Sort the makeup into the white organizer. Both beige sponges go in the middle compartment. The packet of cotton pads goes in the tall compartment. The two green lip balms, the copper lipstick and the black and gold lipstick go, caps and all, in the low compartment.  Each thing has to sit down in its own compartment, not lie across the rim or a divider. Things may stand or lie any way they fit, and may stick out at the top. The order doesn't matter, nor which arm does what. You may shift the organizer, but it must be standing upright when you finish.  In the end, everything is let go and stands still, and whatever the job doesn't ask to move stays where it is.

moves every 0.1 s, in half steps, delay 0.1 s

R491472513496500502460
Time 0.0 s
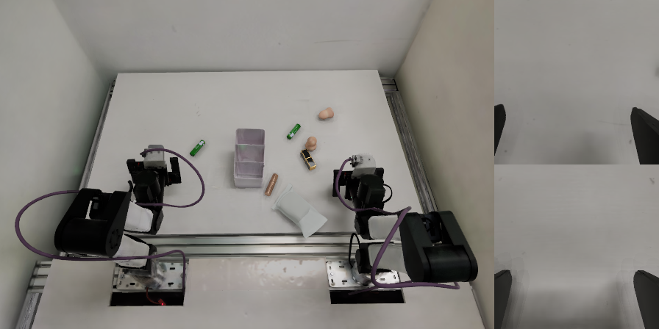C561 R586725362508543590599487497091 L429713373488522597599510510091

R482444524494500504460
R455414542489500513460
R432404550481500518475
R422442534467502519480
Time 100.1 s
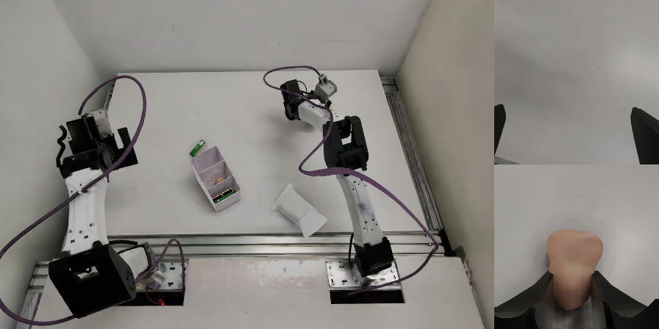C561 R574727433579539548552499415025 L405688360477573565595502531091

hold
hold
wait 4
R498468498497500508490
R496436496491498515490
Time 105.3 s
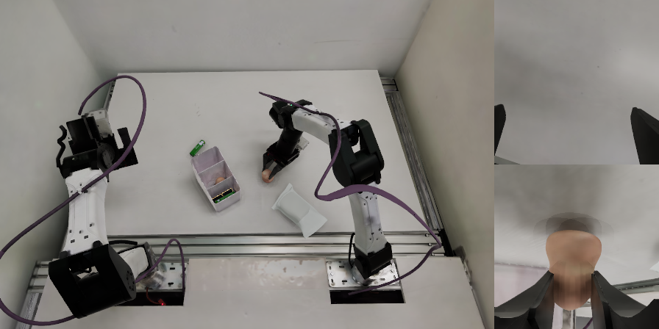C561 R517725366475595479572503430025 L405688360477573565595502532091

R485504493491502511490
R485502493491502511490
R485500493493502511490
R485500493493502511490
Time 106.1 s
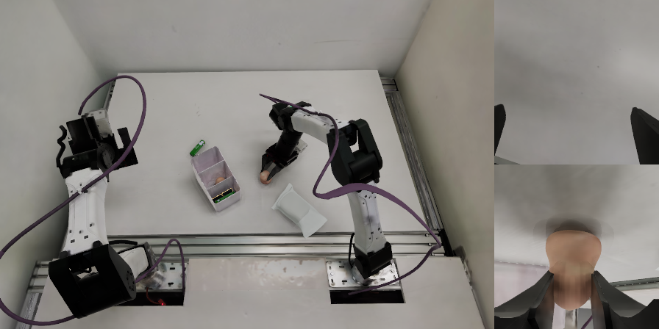C561 R516726365471593476571504430025 L405688360477573565595502532091

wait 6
R500496502
R500496502
hold
hold
hold
hold
hold
R500496502
hold
R500496502500500500514
R500498502500500500513
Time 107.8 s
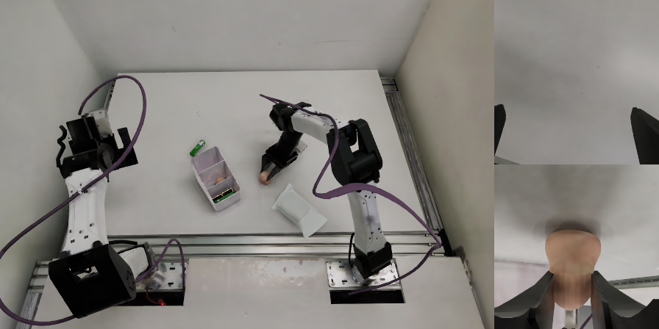C561 R516726365470592476571504430025 L405688360477573565595502532091

R500498502500500500512
hold
hold
hold
hold
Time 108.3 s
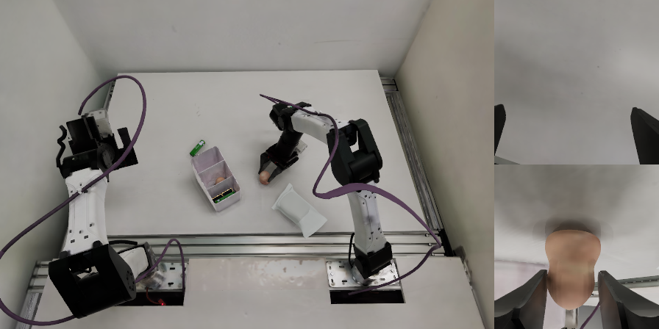C561 R516726365470592476571504430037 L405688360477573565595502532091

R500498500500500500522
R502500500500500498522
R502500500500500498516
hold
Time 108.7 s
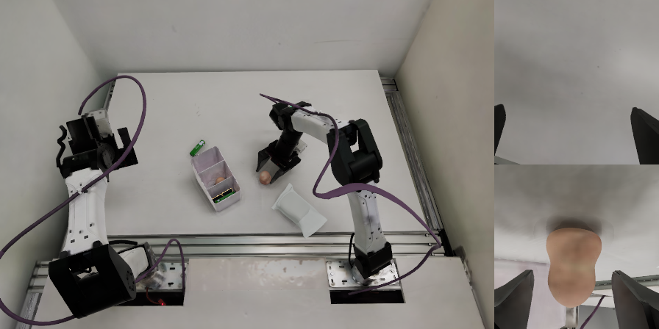C561 R516726365471592476571504430058 L405688360477573565595502532091

hold
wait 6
R498478500
R498454500
R498416496
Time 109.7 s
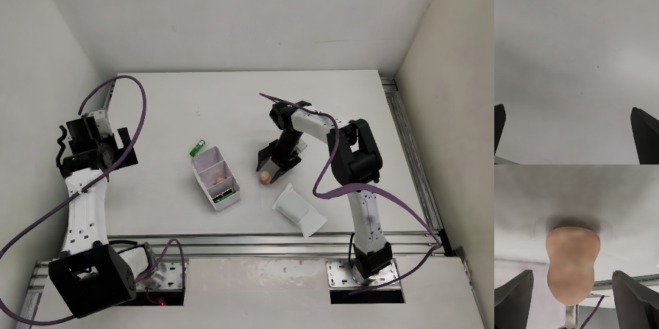C561 R516725365471593476571504430058 L405688360477573565595502532091

R501388492
R503402486512492495500
R505424484523486490500
R506458477533478483500
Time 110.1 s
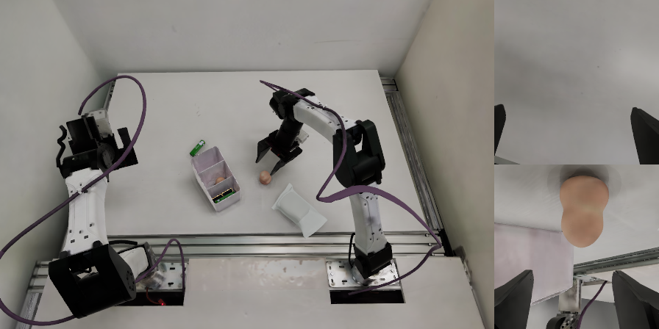C561 R515713367471593479571506430058 L405688360477573565595502532091

R502482478537474481500
R504498478540470479500
R505504488546470478500
R504502498551468480500
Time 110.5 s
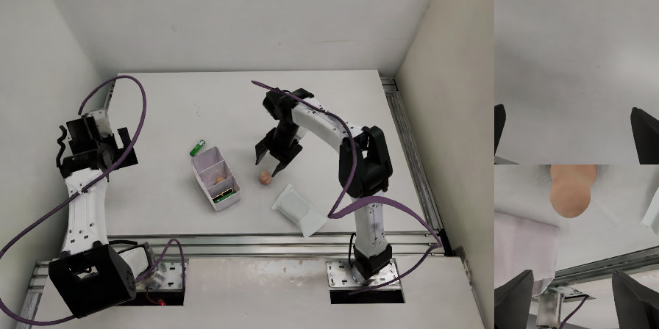C561 R516709362482598489579508439058 L405688360477573565595502532091

R500498504555468480500
R499496508557466481500
R501496510557468479500
R501496512557468479500
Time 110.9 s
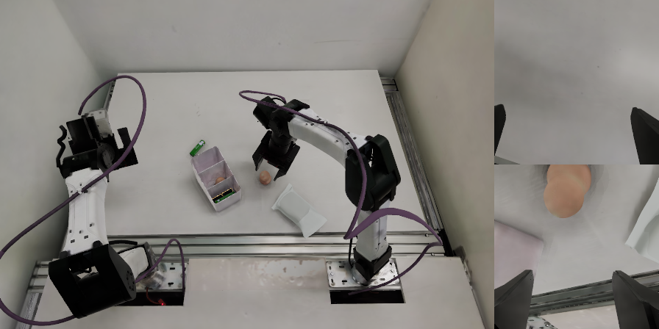C561 R516709359492599508588511453058 L405688360477573565595502532091

R499494514557468479500
R499498516555470482500
R499498518553472484500
R498500522553472484500
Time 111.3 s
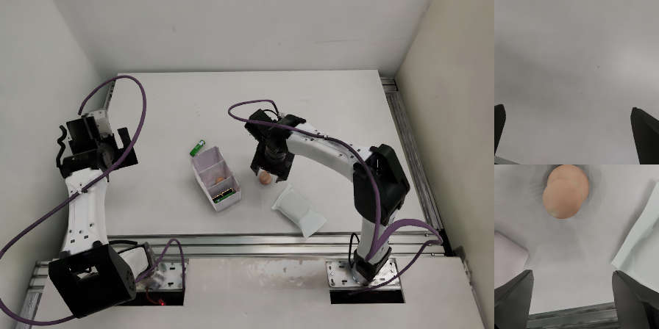C561 R516710357499596528595510469058 L405688360477573565595502532091

R496500524555472484500
R494500527557470481500
R492498527559470481500
R492496531561470481500
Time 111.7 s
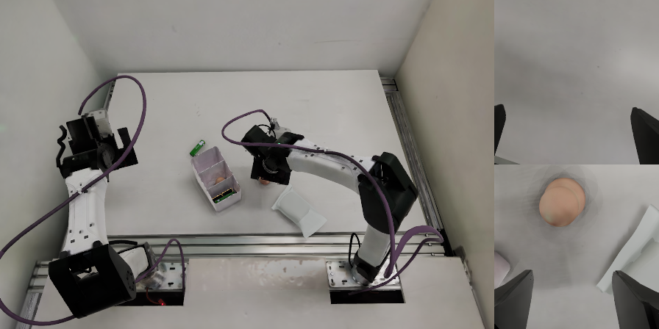C561 R517712356502589545599506484058 L405688360477573565595502532091

R491494533563470483500
R491488533549478490500
R489480533538488495500
R487474533526496502500
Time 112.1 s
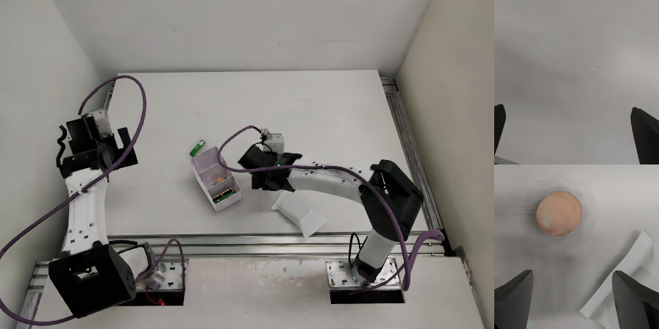C561 R518715356502579562600498499058 L405688360477573565595502532091

R490478525520498502500
R491482519516498503500
R493484515514498501500
R495488510512498501500
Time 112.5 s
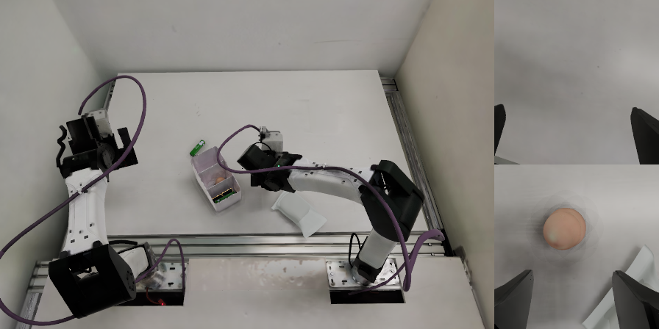C561 R517713359501575566600499500058 L405688360477573565595502532091

R496492506508498501500
hold
hold
hold
